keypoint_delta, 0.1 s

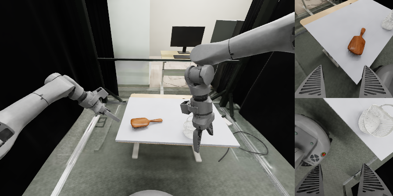R 273 500 343, 26 95 -18, 75 -8 66, 119. L -222 550 572, 44 85 30, 66 -8 -74, 119. Base. Camera 685, 0 58 82, 100 0 0

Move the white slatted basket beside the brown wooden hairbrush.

R500500500 L500500500497500503503500497 B510502500
